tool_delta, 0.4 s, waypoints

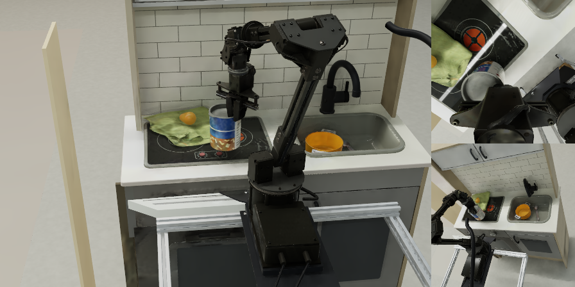R 43 544 1015, 0 100 1, 76 1 -65, 6. Camera 719, 0 52 86, 100 0 0

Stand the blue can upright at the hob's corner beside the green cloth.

R449445498502499483494
